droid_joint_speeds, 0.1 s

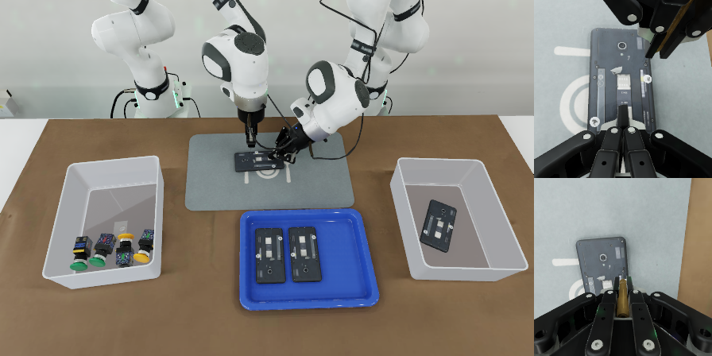R joints 23 0 23 -135 0 135 138, 336 -43 61, -1 -1 -100, -100 1 1, 11. L joints -30 4 -13 -142 -73 148 110, 362 22 25, -6 -62 -78, -99 -4 11, 0. Camera 1037 -33 853, -58 3 -81, 3 100 2

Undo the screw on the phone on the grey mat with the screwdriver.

[0.00, 0.06, 0.00, -0.03, -0.03, 0.07, 0.02, 1.00, 0.00, -0.04, 0.00, -0.01, 0.05, -0.02, -0.06, 1.00]
